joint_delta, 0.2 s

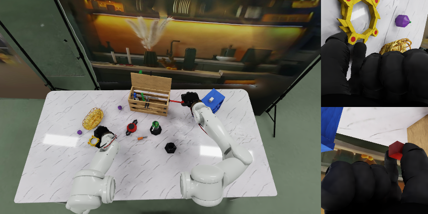R joints -53 -43 39 -82 -36 10 11, 587 -228 138, 15 63 -76, -97 23 0, 16, tips 4 -132 190, 6 -170 191, 10 -130 121, 20 -128 110, 29 -125 98. L joints 98 -66 -72 -97 121 5 -49, 394 351 11, -22 44 -87, 90 44 -1, 17, tips -37 143 181, -36 180 182, -16 137 116, -2 136 108, 9 134 100. Camera -108 -41 1298, 50 -2 -87, -4 -100 0

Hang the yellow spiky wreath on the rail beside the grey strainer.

R500500500500500500500484t500500500 L499500500504500501503483t504504498i503496498
